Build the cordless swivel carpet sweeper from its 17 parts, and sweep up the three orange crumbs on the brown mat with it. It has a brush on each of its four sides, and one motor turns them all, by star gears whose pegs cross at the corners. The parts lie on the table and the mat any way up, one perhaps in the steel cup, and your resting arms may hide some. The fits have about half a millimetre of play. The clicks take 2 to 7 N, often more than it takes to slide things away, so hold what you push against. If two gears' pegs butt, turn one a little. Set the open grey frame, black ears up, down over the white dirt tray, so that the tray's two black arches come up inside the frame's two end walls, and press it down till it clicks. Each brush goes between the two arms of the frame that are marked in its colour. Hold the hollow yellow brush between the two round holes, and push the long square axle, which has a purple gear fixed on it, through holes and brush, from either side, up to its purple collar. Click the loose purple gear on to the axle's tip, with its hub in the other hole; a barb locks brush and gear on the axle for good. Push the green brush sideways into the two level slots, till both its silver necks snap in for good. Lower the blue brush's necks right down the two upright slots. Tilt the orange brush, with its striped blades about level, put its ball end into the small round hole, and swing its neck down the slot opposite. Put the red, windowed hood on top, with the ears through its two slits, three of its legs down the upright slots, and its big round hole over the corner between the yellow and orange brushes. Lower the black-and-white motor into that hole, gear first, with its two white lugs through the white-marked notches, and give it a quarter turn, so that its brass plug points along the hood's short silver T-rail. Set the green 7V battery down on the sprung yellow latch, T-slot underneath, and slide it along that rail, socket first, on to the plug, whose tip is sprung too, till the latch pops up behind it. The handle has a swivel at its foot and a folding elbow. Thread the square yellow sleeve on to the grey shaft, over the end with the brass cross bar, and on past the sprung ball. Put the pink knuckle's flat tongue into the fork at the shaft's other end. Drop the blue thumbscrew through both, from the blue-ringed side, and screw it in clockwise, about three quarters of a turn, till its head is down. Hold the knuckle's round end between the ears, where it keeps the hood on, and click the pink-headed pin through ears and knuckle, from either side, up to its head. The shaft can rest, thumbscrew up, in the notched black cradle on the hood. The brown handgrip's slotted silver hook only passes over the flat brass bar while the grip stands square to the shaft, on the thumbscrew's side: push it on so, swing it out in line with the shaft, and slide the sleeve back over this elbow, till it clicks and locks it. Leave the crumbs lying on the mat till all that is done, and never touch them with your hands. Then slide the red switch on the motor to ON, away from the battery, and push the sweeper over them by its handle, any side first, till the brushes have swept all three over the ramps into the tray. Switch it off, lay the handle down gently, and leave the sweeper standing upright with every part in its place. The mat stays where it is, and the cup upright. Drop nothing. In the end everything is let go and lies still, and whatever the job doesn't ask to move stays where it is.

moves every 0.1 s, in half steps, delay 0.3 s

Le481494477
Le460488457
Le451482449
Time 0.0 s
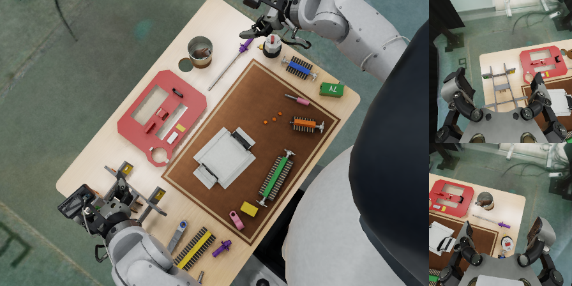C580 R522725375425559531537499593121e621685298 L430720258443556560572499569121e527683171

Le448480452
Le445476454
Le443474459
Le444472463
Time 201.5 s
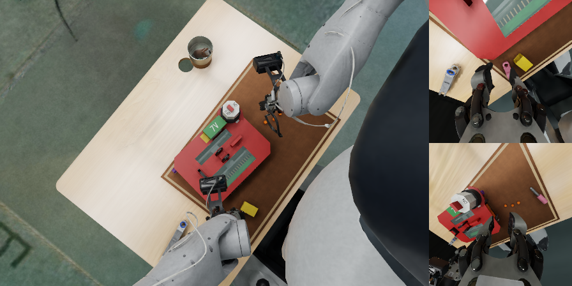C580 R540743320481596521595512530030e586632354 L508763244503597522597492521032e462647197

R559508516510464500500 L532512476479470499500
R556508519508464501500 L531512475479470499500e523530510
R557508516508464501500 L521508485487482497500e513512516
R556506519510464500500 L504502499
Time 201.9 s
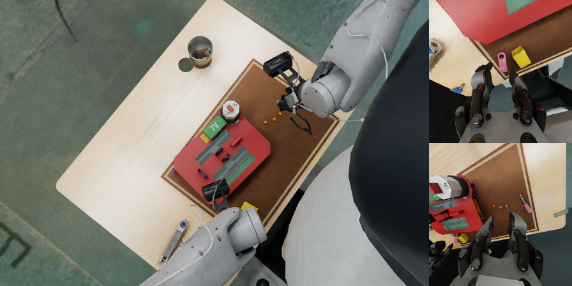C580 R551745323474594522583510555030e591629356 L514765238500600506590497543032e466653198

R557508516510464500500
R554508516508462501500
R554512518508464501500e497494500
R552514520510466500500e497500500
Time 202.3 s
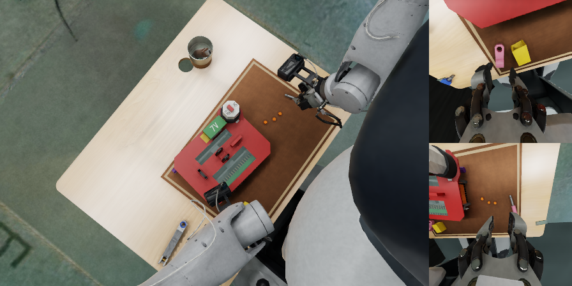C580 R560746326468593520567507574030e593625356 L518766236501600499585499553032e468656199

R544538513507474499500 Le496490521
R535556505504482499500 Le496488524
R523544500502490499500 L496500501
R511536494
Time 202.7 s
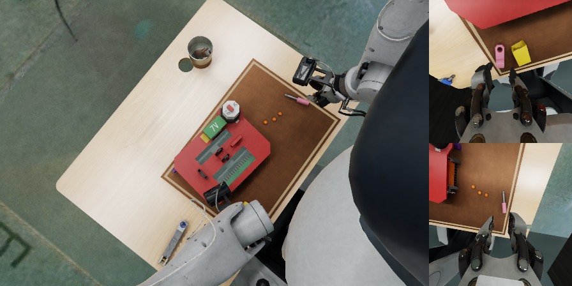C580 R570749330461590517543502590030e592624356 L518766236501600499585499553032e468656200

R503536495
R503536495 Le500490518
R503530495 Le498488523
R503524495
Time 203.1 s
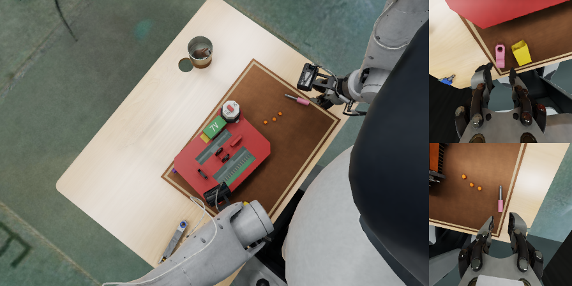C580 R574758330460590516538500593030e590632355 L517766236501600499585500553032e467654202

R503520495
R502516496
R499516496 Le499490521
R502516496 Le499486527
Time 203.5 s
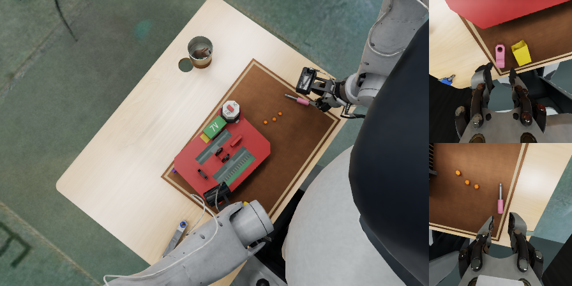C580 R574764330460590516538500593030e590637354 L517766236501600499585500553032e467653205

R502516496
R502510496
R499504496
Le502496512
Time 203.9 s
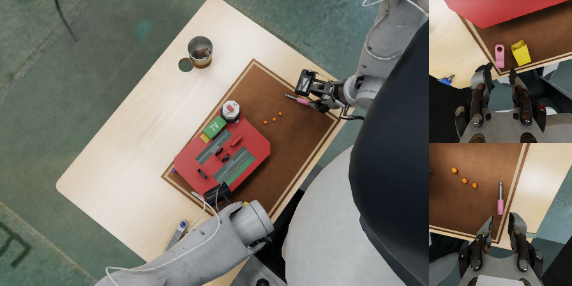C580 R575767330460590516538500593030e589640353 L518766236501600499585500553032e467651208

Le502496512
hold
hold
hold
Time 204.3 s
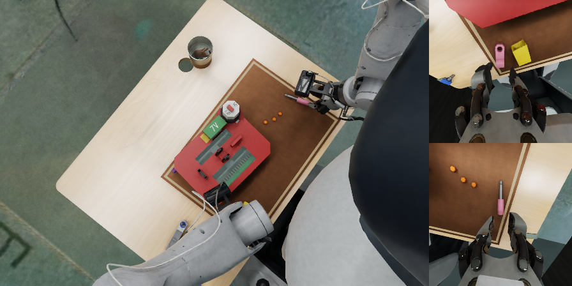C580 R575768330460590516538500593030e589641353 L518766236501600499585500553032e467651209

R494514502 L500516500
R490524503500504500500 L499528498
R488526502 L501530494
R493518498 L503520495e510500525
R494514499 L505516496e511496530
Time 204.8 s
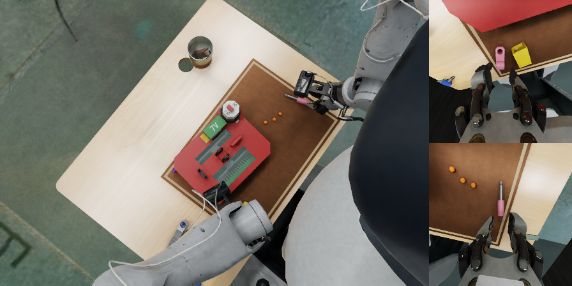C580 R574769330460590516538501592030e589642352 L517768236501600499585500553032e467651210

R496514501 L497514500
R494514502 L496514498
R494514502 L500514497
R494514502 L503516495e511502520
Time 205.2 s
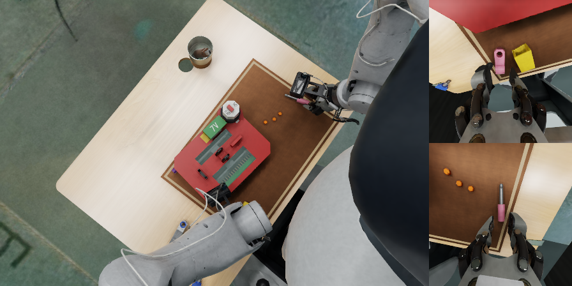C580 R572773330460590516539501592030e587645351 L518772236501600499585499553032e469652214

R496512501 L505516496e510500522
R500508500500502500470 L497508500500502503469
R502502499500502500470 L497502500500500503469
R502500499500500500483 L500500497500500500480
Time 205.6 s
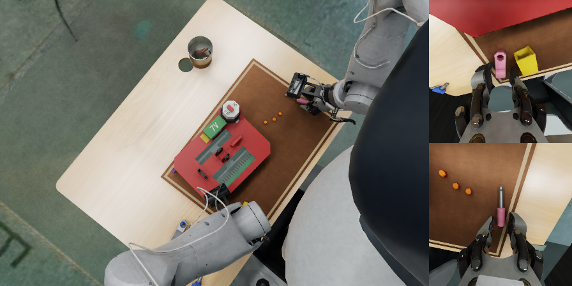C580 R571776331460590516539501592030e587647350 L518775235502600499585499553032e471652215

R500500497500500500485 L502500499499500498480
R502500499500500500485 L502500499499500498480
R502500499500500500485
hold
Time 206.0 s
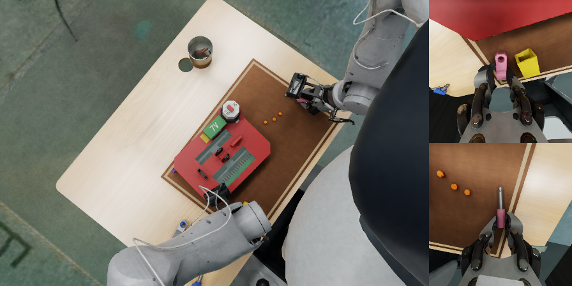C580 R571776331460590517540501592015e587648349 L517776235501600499585500552021e472652217

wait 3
L500496500500486500490
L499492498500472500490
L503494497500466500490
L505498496500464500490e497510477
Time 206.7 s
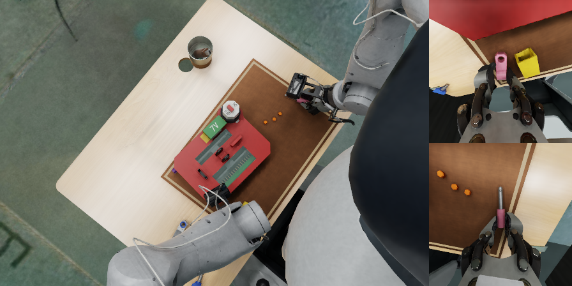C580 R571776331460590517540501592015e587648349 L517776236501600499584500554021e471652216

L507500497500464497490e499508483
L503500497500466500490
L502504496500466500490
L505508496499466498490
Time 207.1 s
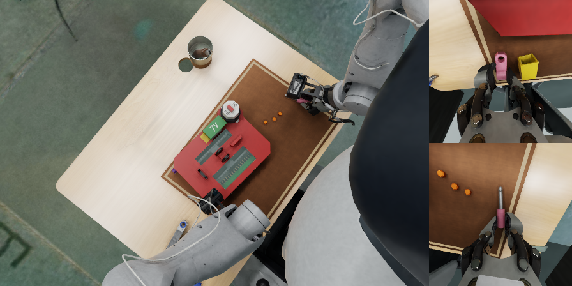C580 R571776331460590517540501592015e587648349 L517775235501600499569500573021e470655210

L503506497499478498490e502506493
L503502500502492499490e501496507
hold
hold
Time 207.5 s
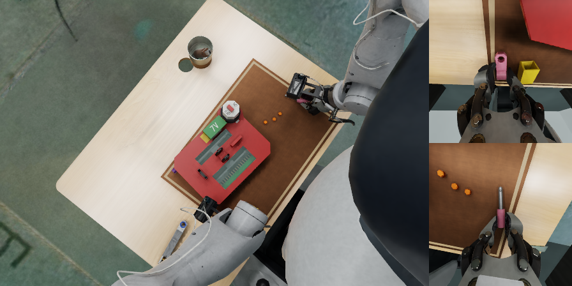C580 R571776331460590517540501592015e587648349 L518776235501600499550500586021e470657205

hold
hold
L502500499498500501514
L502500499498500501512
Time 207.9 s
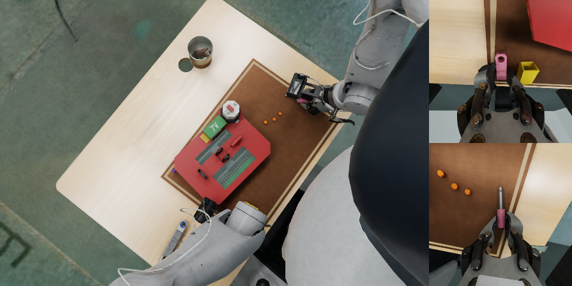C580 R571776331460590517540501592015e587648349 L518776235501600500549500587021e470657206

L503500500500500500510
hold
hold
hold
hold
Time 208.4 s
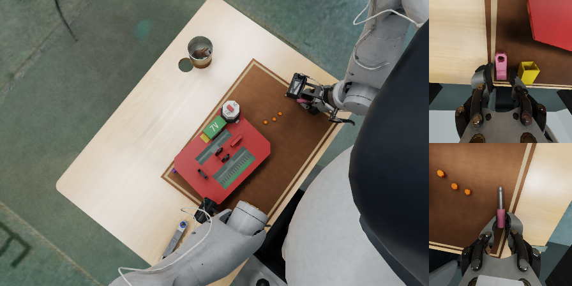C580 R571776331460590517540501592015e587648349 L518776235501600499549501587031e470657206

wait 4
L487502506499500496500
L476504512498500494500
L466506515497498497500
L481504508
L485502507e498486523
L487502506499500498500e499484527
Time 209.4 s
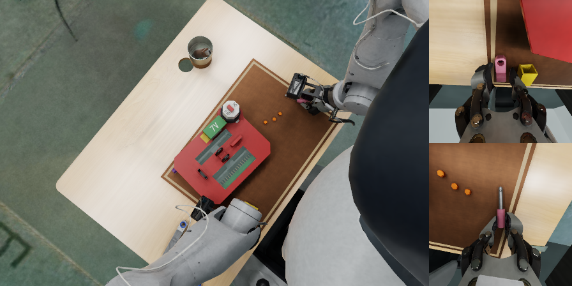C580 R571776331460590517540501592015e587648349 L517776236504600498549500587032e470656207

L481502508497502500500
L482502507496500498500
L484502508
L484502508
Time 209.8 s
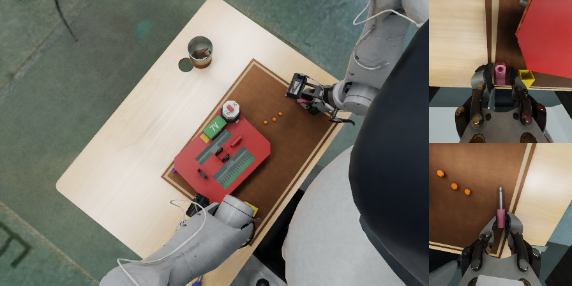C580 R571776331460590517540501592015e587648349 L513777237506600497548499588032e469653210

L491500505500500500469
L496500501499500498469
L497500500500500500481
L497500500500502500481
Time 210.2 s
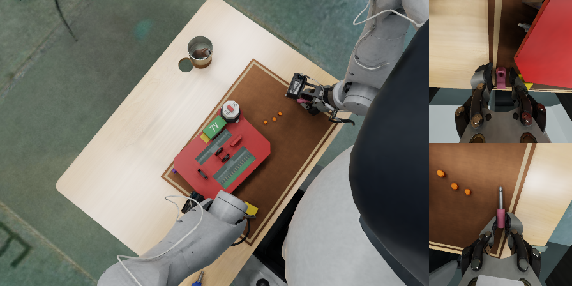C580 R571776331460590517540501592015e587648349 L511777239507600496548500588026e469652212

L497500500500502500481
hold
hold
hold
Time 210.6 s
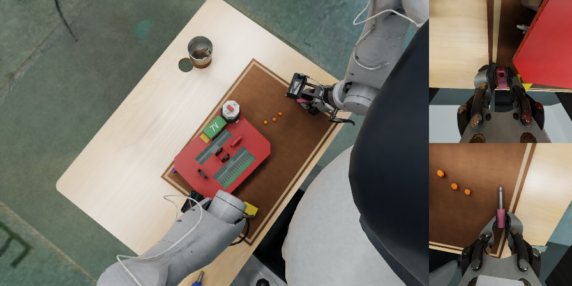C580 R571776331460590517540501592015e587648350 L511777239508600496548500588020e469652212

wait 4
R500472500 L500474500
R500446500 L498446501
R481432482494504505490 L490432516501490502490
R464430465489508512490 L483432529504484505490
R454452453484510515490 L485452533505480506490e484470500
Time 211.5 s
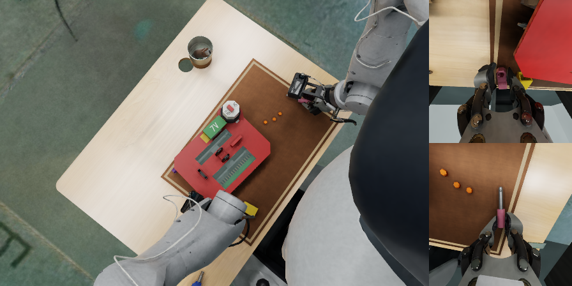C580 R571774330461590517540500592015e587646350 L511775238507600495548500587020e468651212

R453474448483510517490 L493470529504478505490e493482508
R453484445484510515490 L496480524502480506490
R458486442483510514490 L497482525504478505490
R455486438481510515490 L500484523504476505490
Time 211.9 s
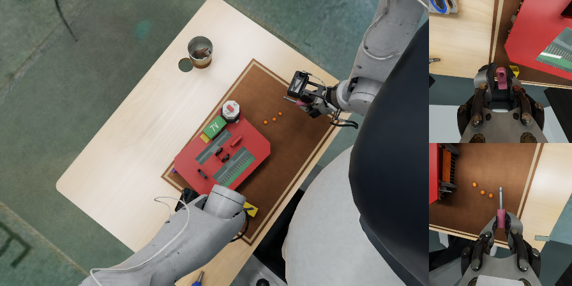C580 R565762323455589511544511589015e589638353 L508763243504600498537500593020e463644209

R454486440481510515490 L500484523504476505490e502498506
R454486437480510516490 L502484524504476505490e503496510
R454486437480510516490 L496482527503478507490
R457488437481510515490 L499482527504476505490
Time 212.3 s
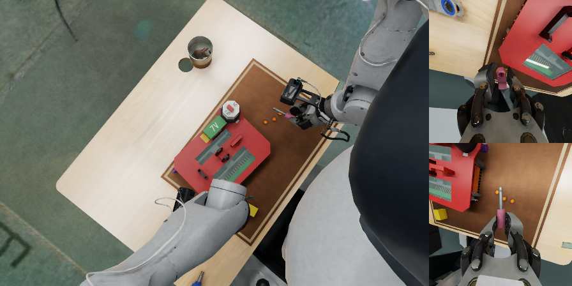C580 R557759312447584505549526583015e590641352 L507760248499600501522499598020e463644209

R454486437481510515490 L505482525504476505490
R454486437481510515490 L500482523504478505490
R455486438481510515490 L503484523504478505490
R457488437481510515490 L500484526504476505490
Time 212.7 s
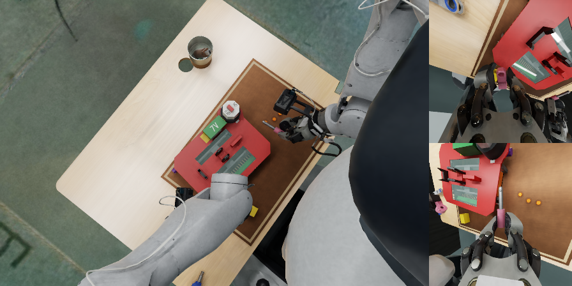C580 R548757301438578498551542575015e589647350 L506756253494600503504498600020e464644210

R455488438481510515490 L502484524504476505490
R454486437481510515490 L499484524502476506490
R454486437481510515490 L502484524502476506490
R456486436481510515490 L501482527504476505490
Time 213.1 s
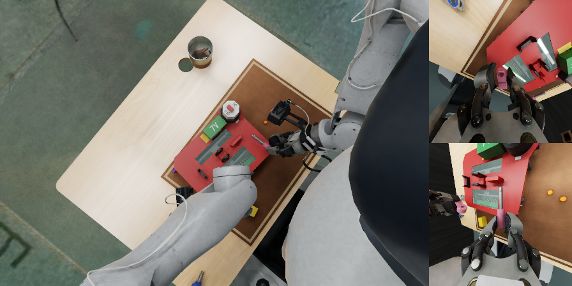C580 R539754289429570493551557565015e587653347 L505753258489599504487495599020e465646211

R458488439483510514490 L502484524504478505490
R460508445483510514490 L497480528503474507490
R458526449483508514490 L496478534505468509490
R470534473491504508490 L497476538506464508490
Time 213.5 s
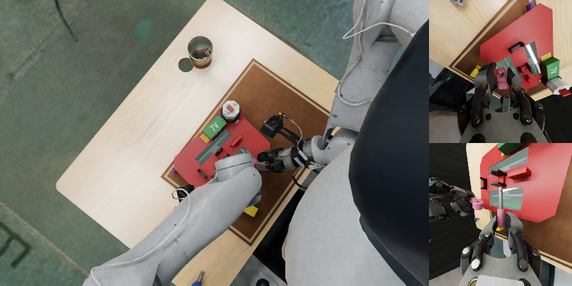C580 R531752279422562491549568555015e584660342 L505750263484599504472492596020e466647212

R479532496 L499476537506464508490e515492537
R488518507 L499476537505466509490e515484544
R494504502 L493474536503470510490
L496486521504482505490
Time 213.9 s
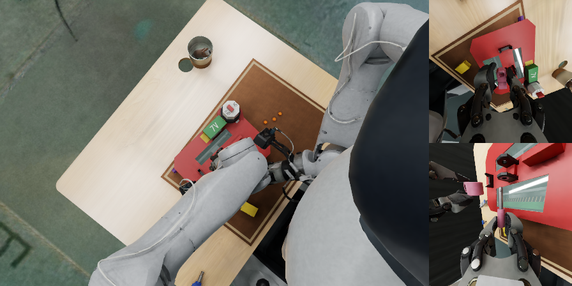C580 R524757270417555489545577545015e581668334 L503745270476597502449485585020e469649217

L500506516503488503490
L499520511501488502490e515488531
L502520512501488502490e515482537
L493508508501494504490
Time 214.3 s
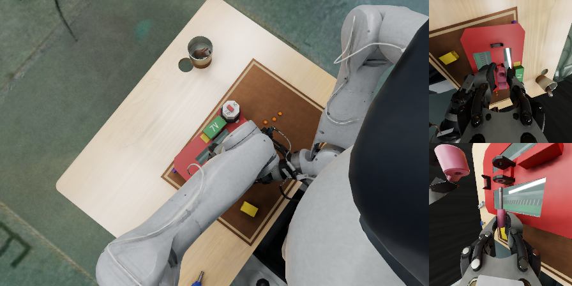C580 R523758271417555489545577545015e581668333 L502742276470595500435480574020e472647223

L498510501
L502512499
L503516497e507490518
L504516499e508486519
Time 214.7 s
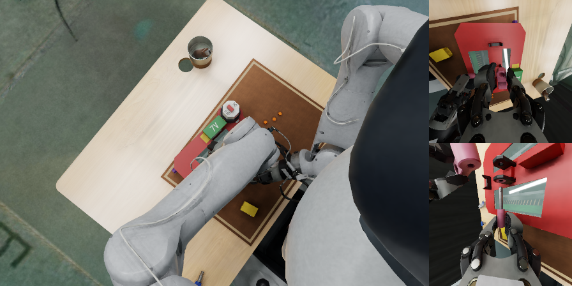C580 R523758271417555489545577545015e581669333 L502745278469595499431478569020e474646228

L496512501
L499510498
L503506497
L504502499e502496506
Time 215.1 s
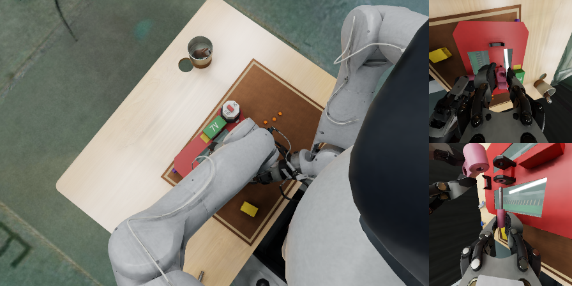C580 R522758271417555489545577545015e581669333 L502748279469595499431478569020e475645230

Le502494506
hold
hold
hold
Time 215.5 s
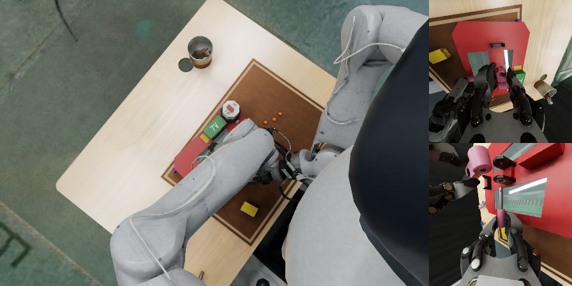C580 R522758271417555489545577545015e581669333 L502749278469595499431478569020e476644231

hold
R500500503503502500490 L500506497494504502490
R498500504 L499510496491506505490
R498502501504502502490 L502512496494504505490
R497502503505502503490 L505512493
R500502500505500503490 L505508493497500497490e504490512
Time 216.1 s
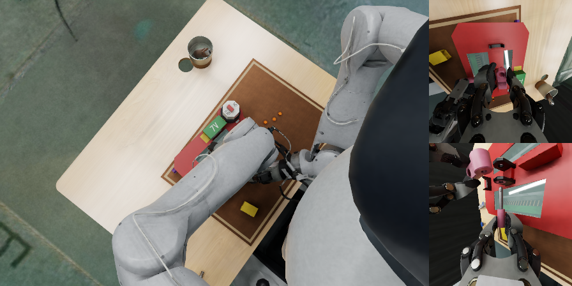C580 R522758271417555490545577545015e581669333 L502749278468595497432479571020e477644232

R498502501504502502490 L505504493496500495490e502484512
L499502498490502490490
L498504501485502484490
L498504504483498483490
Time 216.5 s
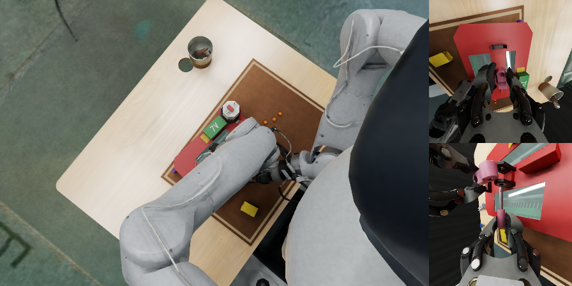C580 R522758272416553493544577546015e581670332 L503751277468594495433480571020e478644234

L498504504483498483490
L499508506490498490490
L498514504
L501516502
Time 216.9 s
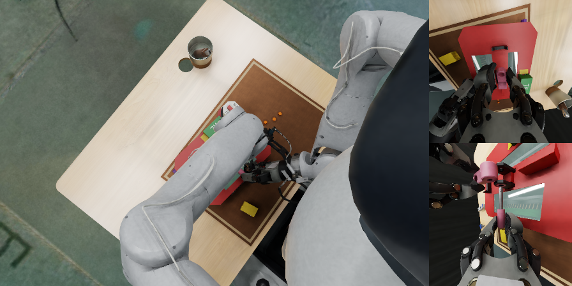C580 R522759272415553494545576547015e581670331 L502752277478596485433496574020e479643235

L498516501
L498514501
L499514498e504518492
L499516498e505520491
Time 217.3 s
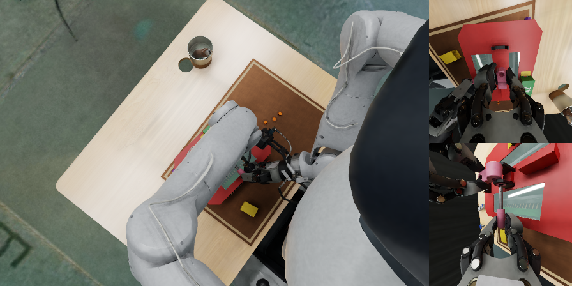C580 R522759272416553494545576547015e581670331 L502754278481596482432500573020e481645235

L499516498
L499508498
L501504502
L503502500
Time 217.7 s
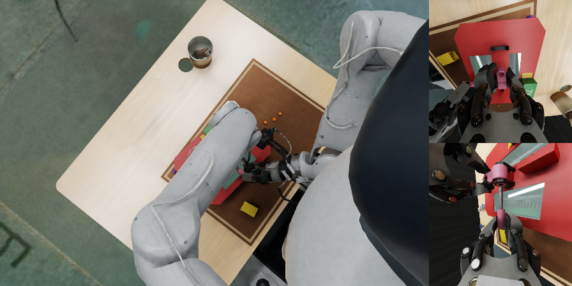C580 R522759272416553494545576547015e581670331 L502757278480596481432500573020e482648235

L503502500
L503502500
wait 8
R498500501 L504502502
R497500503500498500490 L504504505
R497500505 L504504505
R495498509 L504502502
R493500511 L506502501
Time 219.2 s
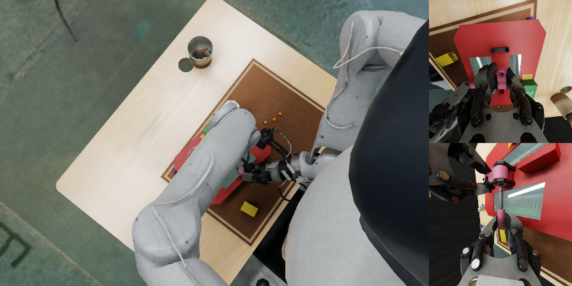C580 R522759272416553494545576547015e581670331 L501757278480596481432500573020e483648235

R492500509 L506502501
R490500510 L506502501
R490498510 L507502499
R490498510 L506502498
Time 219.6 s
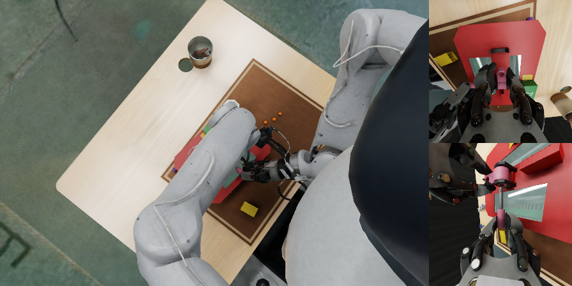C580 R521759273416553493544576547015e581670332 L501757279480596481432500573020e483648235

R490498510 L507502497
R489496512 L507502497
R487496513 L507502497
R486496511 L507502497
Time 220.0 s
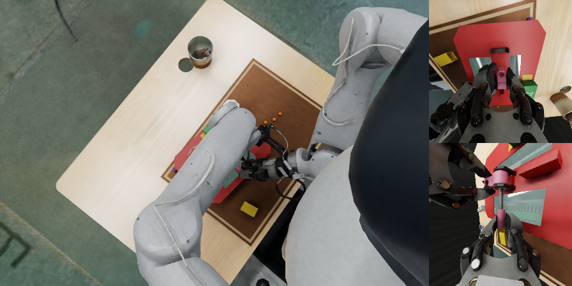C580 R520759274416554493545576547015e580669333 L501757279480596482432499573020e483648235

R484496515 L507502497
R483496517 L507502497
R481496521 L506502498
R478496523 L506502498
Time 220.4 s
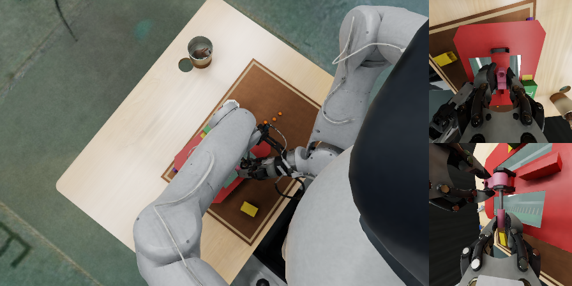C580 R519759274416554492545576547015e580668333 L501757279480596482432499573020e483648235

R477494526 L506502498
R477494526 L507502497
R480494526 L507502497
R480494526 L507502497
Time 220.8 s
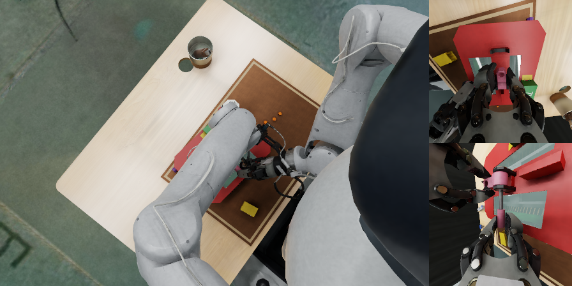C580 R519759274417555491545576547015e580668333 L501757279479596482432499573020e483648235

R480494526 L507502497
R480494526 L507502497
R480494526 L507502497
R480494526 L509502495
R480494526 L509502495
R480494526 L507502497
R480494526 L509502495
R482494525 L509502495
R482494525 L509502495
R480494526 L509502495
R486494521501502502490 L507500497
R491492515500500500490 L505500496500500500490
R496494511 L503500497
R501494507501500502490
R499494506
